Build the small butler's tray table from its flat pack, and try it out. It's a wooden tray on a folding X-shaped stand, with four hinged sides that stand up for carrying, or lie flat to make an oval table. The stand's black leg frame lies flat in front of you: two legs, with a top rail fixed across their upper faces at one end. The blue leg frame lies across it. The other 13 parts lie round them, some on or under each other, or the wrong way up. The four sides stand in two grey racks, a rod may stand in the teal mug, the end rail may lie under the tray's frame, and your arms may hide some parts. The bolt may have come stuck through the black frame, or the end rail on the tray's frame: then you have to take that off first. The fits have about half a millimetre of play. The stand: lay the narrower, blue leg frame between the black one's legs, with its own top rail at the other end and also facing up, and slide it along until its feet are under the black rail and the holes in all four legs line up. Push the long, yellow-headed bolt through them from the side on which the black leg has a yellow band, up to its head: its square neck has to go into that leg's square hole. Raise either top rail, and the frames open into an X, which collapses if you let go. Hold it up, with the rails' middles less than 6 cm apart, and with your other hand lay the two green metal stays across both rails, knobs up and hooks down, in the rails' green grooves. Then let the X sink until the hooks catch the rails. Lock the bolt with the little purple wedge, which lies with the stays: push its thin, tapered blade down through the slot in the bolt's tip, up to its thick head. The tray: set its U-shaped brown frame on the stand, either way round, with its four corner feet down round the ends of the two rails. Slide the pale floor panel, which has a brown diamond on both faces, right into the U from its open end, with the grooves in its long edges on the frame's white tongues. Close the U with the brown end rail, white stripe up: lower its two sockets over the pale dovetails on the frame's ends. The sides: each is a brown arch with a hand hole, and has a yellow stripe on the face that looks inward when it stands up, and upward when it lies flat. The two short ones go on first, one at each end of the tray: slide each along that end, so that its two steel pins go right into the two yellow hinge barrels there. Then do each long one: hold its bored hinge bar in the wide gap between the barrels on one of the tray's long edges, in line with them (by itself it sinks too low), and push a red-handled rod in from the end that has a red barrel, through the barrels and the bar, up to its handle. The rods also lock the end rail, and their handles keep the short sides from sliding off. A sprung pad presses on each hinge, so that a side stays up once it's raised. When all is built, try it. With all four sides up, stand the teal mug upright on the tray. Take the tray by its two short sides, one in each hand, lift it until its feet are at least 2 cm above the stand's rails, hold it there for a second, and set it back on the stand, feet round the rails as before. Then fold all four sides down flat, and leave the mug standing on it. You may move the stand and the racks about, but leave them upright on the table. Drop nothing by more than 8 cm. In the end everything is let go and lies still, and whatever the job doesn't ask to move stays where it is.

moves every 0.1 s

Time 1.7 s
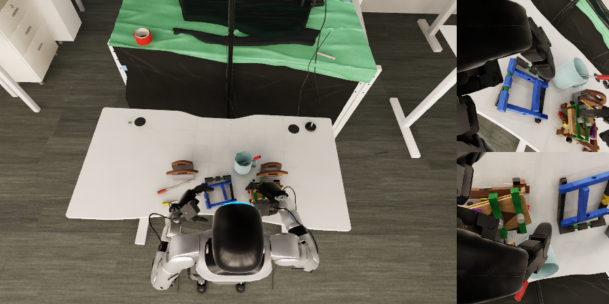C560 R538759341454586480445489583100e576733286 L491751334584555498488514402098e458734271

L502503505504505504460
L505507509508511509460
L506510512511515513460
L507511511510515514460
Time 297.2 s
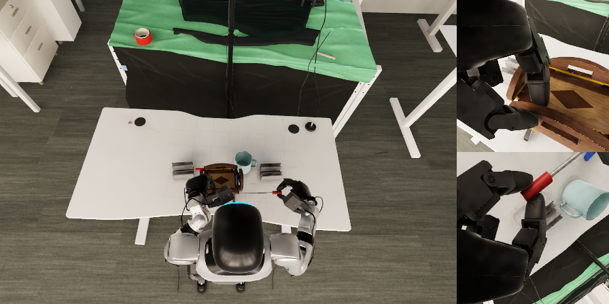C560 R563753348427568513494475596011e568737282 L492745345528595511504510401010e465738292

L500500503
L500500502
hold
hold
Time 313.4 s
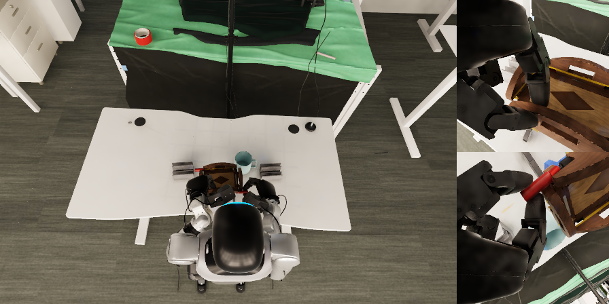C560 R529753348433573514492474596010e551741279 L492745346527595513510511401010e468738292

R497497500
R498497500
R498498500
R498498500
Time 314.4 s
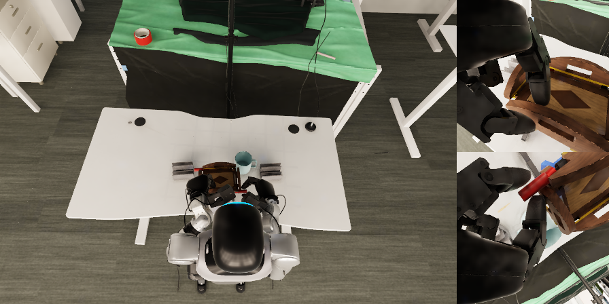C560 R528752348432572514491472596019e551741279 L493745346527595513510511401020e468738292

R507502500498502499508 L497494499500500500510
R509499499498502499507 L495487498500500500508
R512497498498502499506 L489480501504505501506
R513497498498502498506 L484478504508510502506
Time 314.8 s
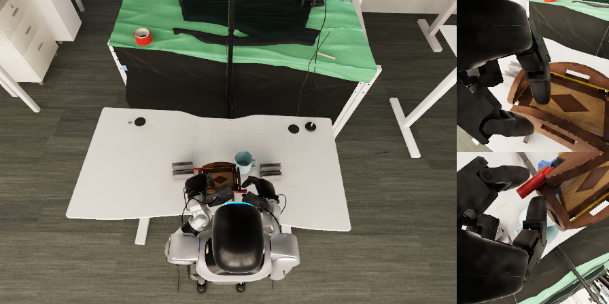C560 R528749348431571514490471595022e551741280 L491741346527595513505512401023e465737293

R513495503497502496505 L485483505510516502505
R512493509495502494505 L488486505511519501505
R512490513495502493505 L487491505511520501505
R512491513495502492505 L487491506511521501505
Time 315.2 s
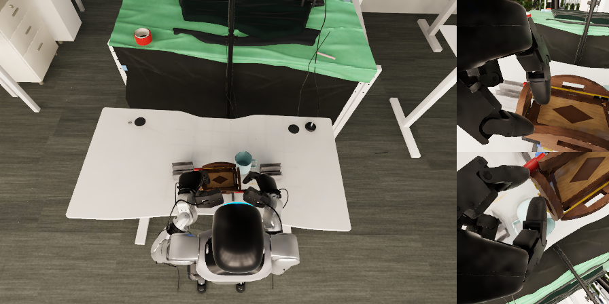C560 R529744351433574512487473595022e552741285 L486738348527595519483524404023e454733290

R512497516494502490505 L487493508512521501505
R511502521493502489500 L486495508511521501505
R510508524492502488500 L485496507511520501505
R510510524492503488500 L485496507511520501505
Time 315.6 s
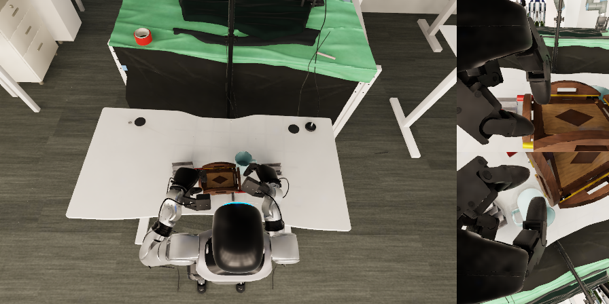C560 R530741358441581508483478596022e553740295 L482737350529593523458534416023e447728287

R510510525492503487500 L484496507512520501505
R511509525492503487500 L484496507512520501505
R511509526493503487500 L484494508512520501505
R511509526493503488500 L483494508512520501505
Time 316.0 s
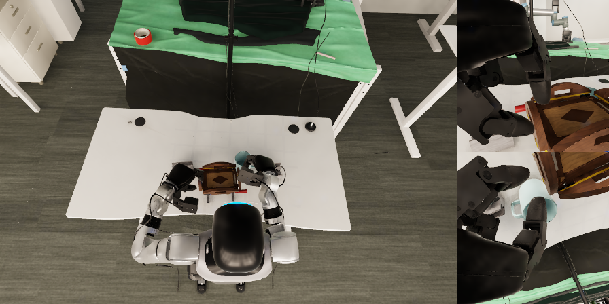C560 R529742366453588503478485596022e554737305 L477737353532591527438541434023e443723290

R512508526493503488500 L483495507511519501505
R512508526493503488500 L483496506511519500505
R513507527493503488500 L483496505510519500505
R512507527494503488500 L481497506510519502505
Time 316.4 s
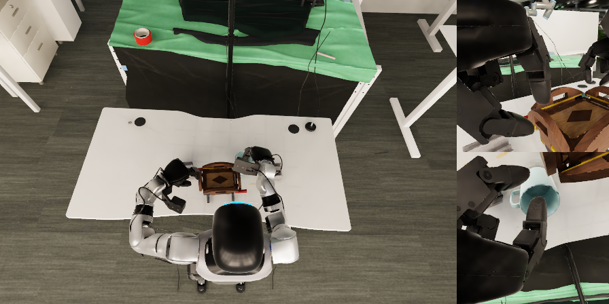C560 R529742375464593497475493596022e553732314 L474736356538588530423548457023e441718297

R513513522495503490500 L482498505509518502505
R513519516496504493500 L483499503508515502505
R513519511498504495500 L486500501506512501505
R511511509499504497500 L489499500503506500505
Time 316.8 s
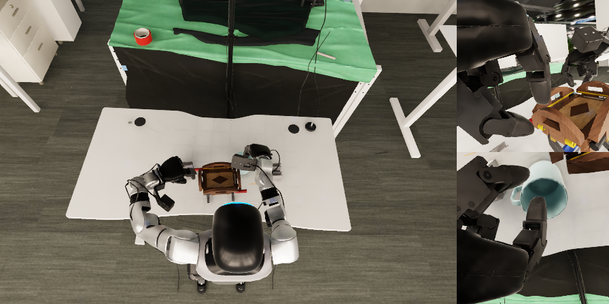C560 R530748379472596493474499597022e553729318 L470736357541586530415548477023e443714307

R509507508500504498500 L490497502503504499505
R508506508500504498500 L492495504504504499505
R508507508499504498500 L492494505505505500505
R509506508499503498500 L491496503504504500505e497482508
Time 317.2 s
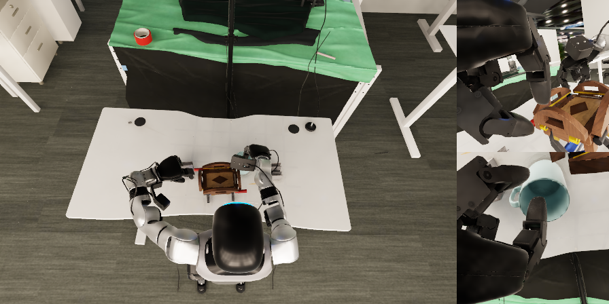C560 R530751380474596493474500597022e552728319 L469736358543585530414549486023e444711311

R509506508500503498500 L491497502504504500505e497482506
R509503507500503498500e501496504 L493497502503502500505e497486504
R509503507500504498500 L495498503503502500505
R508502507500504499500 L494496504503501499505
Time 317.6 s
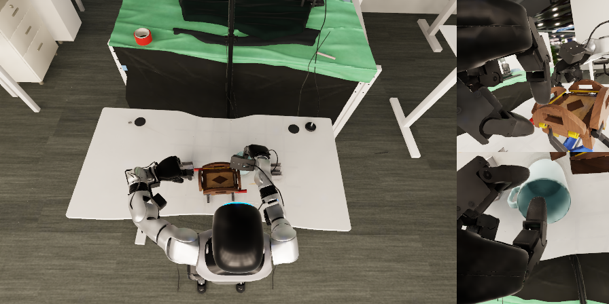C560 R530753381475597492474501596023e552727319 L468736358544585529413548492023e444707312

R508501506500504499500 L494495504502500500505
R508499505500504500500 L495496503502498499505
R508497505500504500500 L497494503502498499505
R508497505500504500500 L497493504502498498505
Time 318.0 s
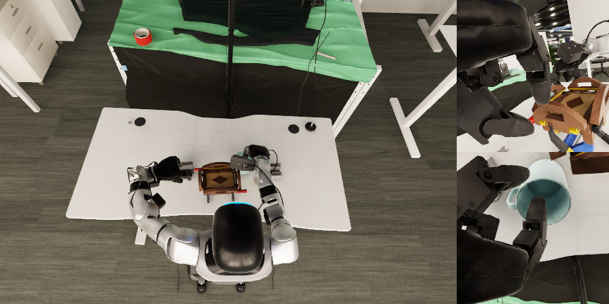C560 R530753382475597492474501597023e551727320 L467737358544585529412547493023e444706313

R509497505500504499500 L497492505502497498505
R508498504500503499500 L498494504502498498505
R506499502 L499497502501499499505
R504500501 L500497501501499499505
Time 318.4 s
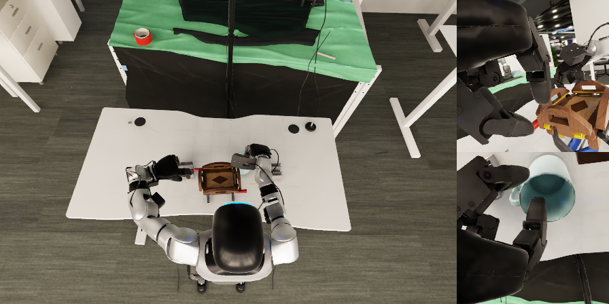C560 R532753382475596492476502597023e552727320 L466736359544584530413548492023e444706313

R502500501 L500498501501499500505
L500498501501500500505
L500500500500500500505
L499502499499500500505
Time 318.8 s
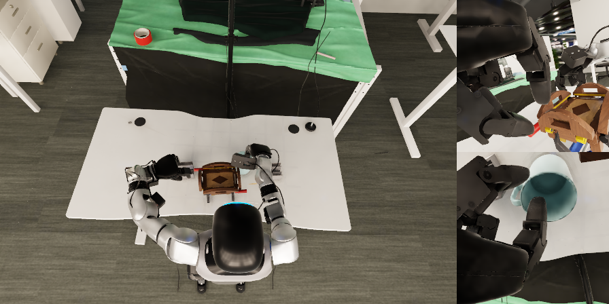C560 R532753382475597492477502597023e552727320 L467735359545584532413549492023e444706313

L499502499499500501505
L499502499499500501505
L500501500500500501505
L500501500500500501505
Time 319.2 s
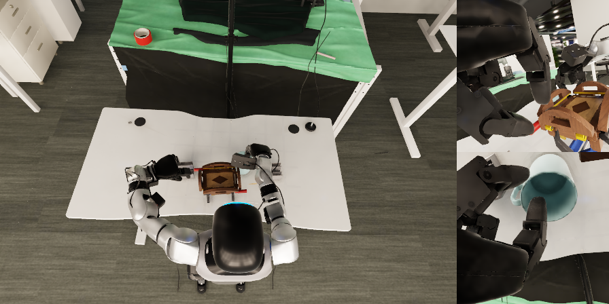C560 R532753383475597492477502597023e552727320 L466735359544584531413548492023e444706313

L500500500500500500505
L501499500500500499505
L500499500500500499505
R500506499 L500500500500500499505
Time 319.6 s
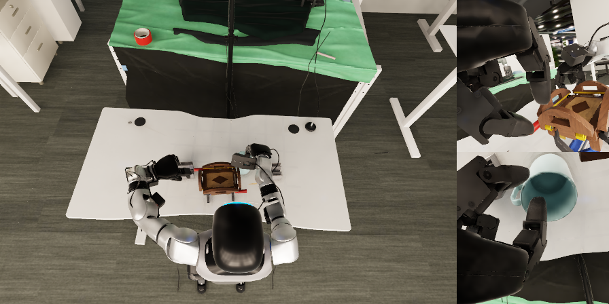C560 R532753383475597493477502597023e552727320 L466735359544584531413549492023e444706313

R499511498 L500500500500500500505
R498511497 L500501500500500501505
R497512496 L500501500500500501505
R496512497 L501499500500500499505
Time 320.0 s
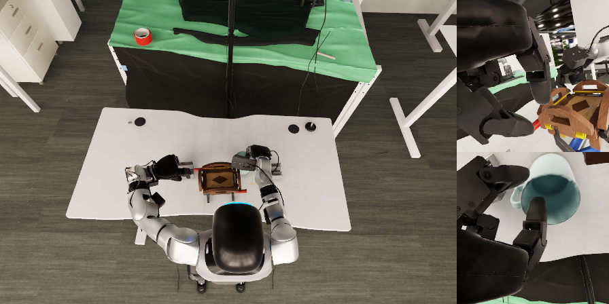C560 R533756383476597494477501597023e551727320 L466735359543585531413548492023e444706313

R495512497 L501499500500500499505
R496510496 L501499500500500499505
R495509497 L501499500500500499505
R495510497 L500500500500500499505
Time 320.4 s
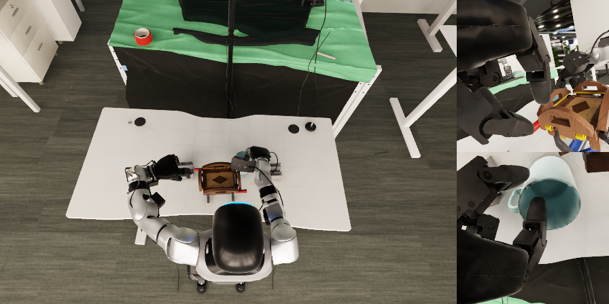C560 R532758382476597494478501597023e551727320 L466735359544584531413549492023e444706313

R495511496 L500500500500500500505
R495508497 L500501500500500500505
R495506497 L500502500500500501505
R496505497 L500501500500501501505
